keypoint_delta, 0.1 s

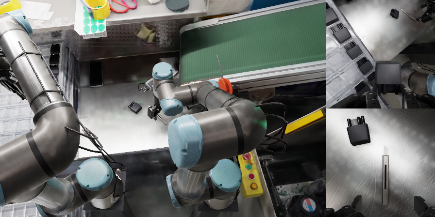R -8 1128 663, -1 100 1, 76 0 65, 88. L -491 842 565, 37 91 -19, 80 -42 -42, 36. Camera 1190, 0 85 52, 100 0 0

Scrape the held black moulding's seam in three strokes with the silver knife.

R500550498500501500500501499 L500500500471515515529485485
